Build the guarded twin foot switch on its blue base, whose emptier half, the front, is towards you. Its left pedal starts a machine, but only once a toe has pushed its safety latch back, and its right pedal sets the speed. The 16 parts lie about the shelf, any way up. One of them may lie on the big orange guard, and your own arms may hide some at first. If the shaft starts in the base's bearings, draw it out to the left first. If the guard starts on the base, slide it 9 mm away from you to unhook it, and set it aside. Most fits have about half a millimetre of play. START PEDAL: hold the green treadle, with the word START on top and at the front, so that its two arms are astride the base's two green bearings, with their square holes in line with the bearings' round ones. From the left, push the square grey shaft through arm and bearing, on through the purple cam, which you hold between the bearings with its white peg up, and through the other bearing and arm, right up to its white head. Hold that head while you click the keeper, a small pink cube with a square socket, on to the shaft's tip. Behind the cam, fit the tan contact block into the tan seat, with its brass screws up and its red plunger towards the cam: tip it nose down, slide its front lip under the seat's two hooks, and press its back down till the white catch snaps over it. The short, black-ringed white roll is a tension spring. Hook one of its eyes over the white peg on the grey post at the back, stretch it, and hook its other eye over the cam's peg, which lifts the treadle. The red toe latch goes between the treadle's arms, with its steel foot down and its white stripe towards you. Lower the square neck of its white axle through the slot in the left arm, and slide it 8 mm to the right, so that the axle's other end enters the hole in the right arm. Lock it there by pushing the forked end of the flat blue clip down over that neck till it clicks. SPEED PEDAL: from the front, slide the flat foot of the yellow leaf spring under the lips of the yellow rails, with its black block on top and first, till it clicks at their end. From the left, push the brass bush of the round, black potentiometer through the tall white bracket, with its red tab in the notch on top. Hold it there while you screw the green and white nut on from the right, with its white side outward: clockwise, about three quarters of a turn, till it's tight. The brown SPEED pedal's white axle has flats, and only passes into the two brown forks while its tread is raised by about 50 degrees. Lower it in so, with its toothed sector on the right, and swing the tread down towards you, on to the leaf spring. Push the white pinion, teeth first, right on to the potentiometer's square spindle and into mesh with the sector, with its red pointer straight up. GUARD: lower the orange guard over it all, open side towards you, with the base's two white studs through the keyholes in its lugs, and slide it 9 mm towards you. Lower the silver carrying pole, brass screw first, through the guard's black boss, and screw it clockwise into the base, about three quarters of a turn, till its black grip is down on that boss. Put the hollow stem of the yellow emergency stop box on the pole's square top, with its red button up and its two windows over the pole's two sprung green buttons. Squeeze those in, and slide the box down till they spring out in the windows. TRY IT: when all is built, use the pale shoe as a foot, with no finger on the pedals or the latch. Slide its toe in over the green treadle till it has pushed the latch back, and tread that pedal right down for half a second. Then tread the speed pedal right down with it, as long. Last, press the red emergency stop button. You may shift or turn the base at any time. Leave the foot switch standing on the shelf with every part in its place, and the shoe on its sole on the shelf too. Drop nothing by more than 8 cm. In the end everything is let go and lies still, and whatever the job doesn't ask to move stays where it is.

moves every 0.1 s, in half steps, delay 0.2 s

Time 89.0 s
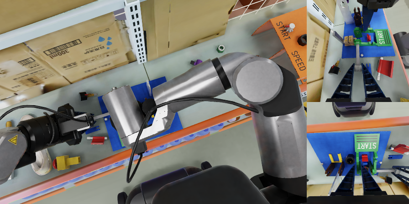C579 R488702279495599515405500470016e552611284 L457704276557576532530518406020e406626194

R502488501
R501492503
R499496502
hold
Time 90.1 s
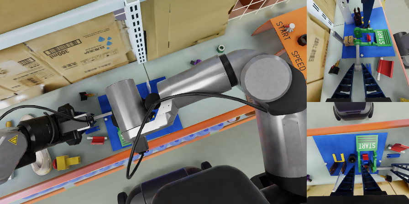C579 R491699279496600507404498473016e557611285 L457704276557576533530518406020e406626194

R561464505448538513500e615528521
R562454509447538517500e622528511
R558446514449536522500e618524499
R553442519457534522500e610520490
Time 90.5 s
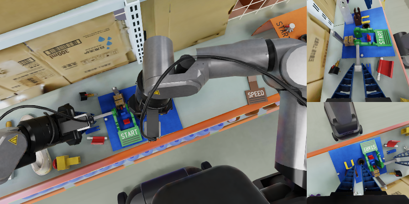C579 R502692278487596474401486498016e576615290 L457704276557576533530518406020e406626194

R546448521466528521500e591516484
R536458518476522518500e570510484
R525476514486516510500e543506488
R510490507494506505500e516504495
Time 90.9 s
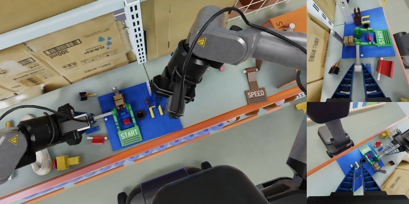C579 R512679281463580453407473526016e596618288 L457704276557576533530518406020e406626194

hold
hold
hold
hold
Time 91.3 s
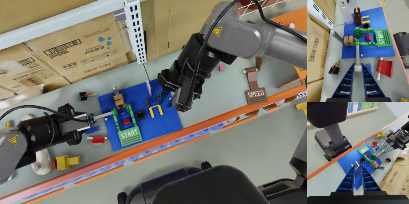C579 R514678282461578452409472529016e600619287 L457704276557576533530518406020e406626194

R500504500496504501500e504504499
R496504499487512508500e518514495
R492506504478526516500e540526487
R495510515470542522500e559534479
R501514532465554525500e571536468
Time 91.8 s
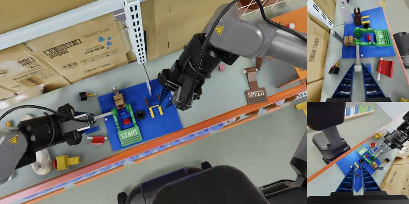C579 R512678282451571449414469540016e605622285 L457704276557576533530518406020e406626194

R517524553462566522500e578534457
R535534576461576517500e581526448
R562550595463584510500e580516439
R591568604466586500500e573504435
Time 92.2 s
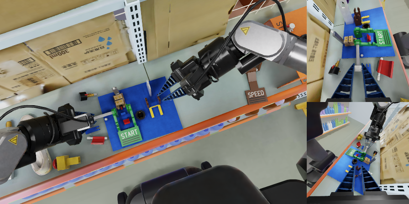C579 R512680291423550460442470576016e616627279 L457704276557576533530518406020e406626194

R615582601471584493500e562492436
R636592589473580485500e550482440
R643592566477570480500e540474447
R633580544481556479500e528474458
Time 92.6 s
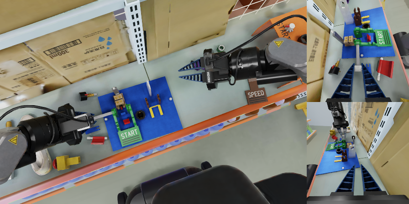C579 R534695315412546508505492600016e631627266 L457704276557576533530518406020e406626194

R608562523486540483500e518478470
R568538511491524489500e510484482
R529516501495510494500e504492493
R507504498
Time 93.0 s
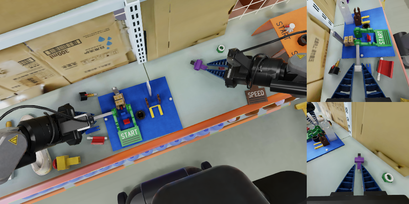C579 R554706322422557528533499594016e635623259 L457704276557576533530518406020e406626194

hold
hold
hold
R500500500500500500515
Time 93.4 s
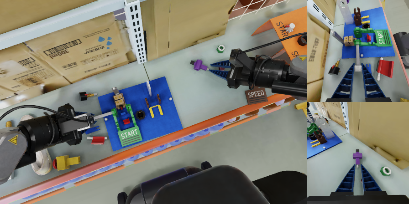C579 R556708322424558529535500594016e636623259 L457704276557576533530518406020e406626194

R500500500500500500515
R500500500500500500509
hold
hold
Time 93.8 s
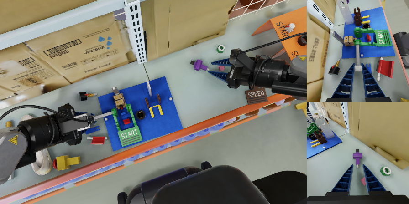C579 R556708322424558529535500594031e636623259 L457704276557576533530518406020e406626194

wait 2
R496504501
R489508503501498503500
R489508501
R491508501
R492508504
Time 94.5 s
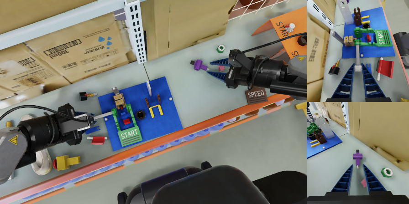C579 R555709322423558529535499594031e636624259 L457704276557576533530518406020e406626194

R490508505
R490506505
R490504505
R491504503
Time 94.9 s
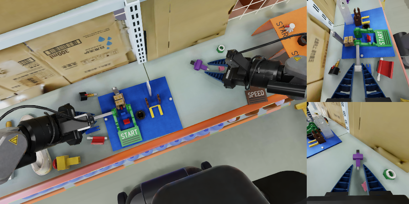C579 R553710322423557528535500594031e635626260 L458704276557575532530518406020e406626194

R491504503
R492504504
R497500503500500500469
R499500502500500500469
